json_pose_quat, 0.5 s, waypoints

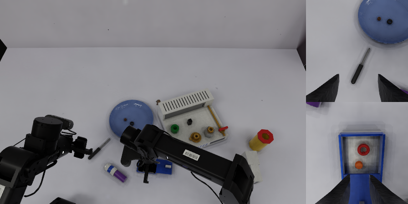R 184 18 65, 1 2 -100, 99 -12 0, 23. L 209 248 220, 56 -14 -82, -25 -97 0, 48. Camera -45 -5 877, 52 2 -85, 2 -100 -1
{"right": {"position": [0.184, 0.018, 0.065], "rotation": [0.006, -0.747, -0.665, -0.009], "gripper": 0.023}, "left": {"position": [0.209, 0.248, 0.220], "rotation": [0.036, 0.945, -0.118, 0.302], "gripper": 0.048}}

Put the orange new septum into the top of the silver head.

{"right": {"position": [0.184, 0.016, 0.020], "rotation": [0.000, -0.741, -0.672, -0.002]}, "left": {"position": [0.209, 0.248, 0.221], "gripper": 0.050}}
